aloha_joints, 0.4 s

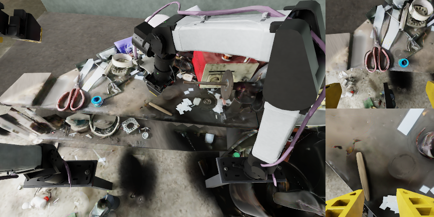R joints 49 111 90 -59 4 -3, 278 -13 102, 17 8 -98, 78 -62 9, 36. L joints 12 77 96 -84 7 12, 272 346 307, 45 -3 -89, -3 -100 2, 94. Camera -86 -7 547, 52 -2 -85, -2 -100 1
[0.204, 1.343, 1.683, -1.458, 0.117, 0.203, 1.00, 0.847, 1.942, 1.569, -1.023, 0.078, -0.059, 0.38]

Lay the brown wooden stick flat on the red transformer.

[0.204, 1.343, 1.683, -1.458, 0.117, 0.203, 1.00, 0.886, 1.948, 1.517, -0.978, 0.060, -0.089, 0.37]
